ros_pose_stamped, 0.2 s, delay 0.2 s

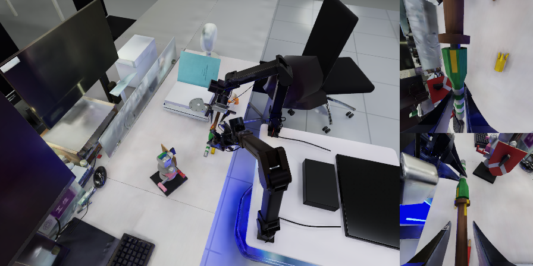R 318 -141 128, 10 75 -65, 99 -1 13, 39. L 317 -11 120, 78 -6 -62, -62 -4 -78, 18. Camera 201 627 1023, 16 -60 -79, -97 -26 0
right_pose: {position: {x: 0.3179, y: -0.1408, z: 0.1277}, orientation: {x: -0.627, y: -0.658, z: -0.337, w: 0.246}}
right_gripper: {position: 0.0392}
left_pose: {position: {x: 0.3174, y: -0.0108, z: 0.1195}, orientation: {x: -0.641, y: 0.632, z: -0.333, w: 0.282}}
left_gripper: {position: 0.0179}

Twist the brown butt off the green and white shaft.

right_pose: {position: {x: 0.3205, y: -0.1328, z: 0.1245}, orientation: {x: -0.625, y: -0.656, z: -0.343, w: 0.247}}
right_gripper: {position: 0.0403}
left_pose: {position: {x: 0.3173, y: -0.0110, z: 0.1197}, orientation: {x: -0.641, y: 0.632, z: -0.333, w: 0.282}}
left_gripper: {position: 0.0000}
